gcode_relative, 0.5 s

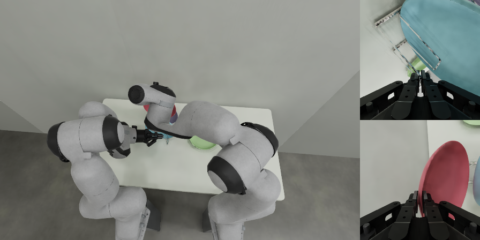R 535 117 336, 60 -11 -79, -78 13 -61, 7. L 407 122 98, 22 -87 -45, 78 -12 61, 3. Camera -115 -35 1181, 51 3 -86, 3 -100 -2

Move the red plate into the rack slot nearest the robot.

T1 G91 G1 X-18.5 Y1.5 Z-96.1 A0.0 B0.0 C0.0 S0.5
T2 G91 G1 X0.0 Y0.0 Z0.0 A0.0 B0.0 C0.0 S0.1
